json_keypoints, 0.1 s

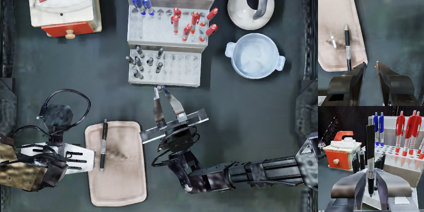R 50 -8 159, 94 35 -5, 35 -94 2, 8. L -91 205 98, 8 -1 -100, 7 100 0, 15. Camera 1 1 852, 2 -1 -100, 1 -100 1
{"right": {"points": [-62.1, -49.5, 165.3, 45.3, 5.5, 159.2, 55.1, -20.8, 159.7]}, "left": {"points": [-101.3, 206.6, 217.4, -90.0, 222.7, 97.8, -92.4, 188.2, 97.9]}}

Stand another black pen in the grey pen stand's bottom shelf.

{"right": {"points": [-56.1, -44.4, 150.7, 55.1, 1.6, 150.9, 61.2, -17.4, 150.9]}, "left": {"points": [-101.4, 206.6, 217.4, -90.2, 222.3, 97.8, -92.5, 188.6, 97.9]}}
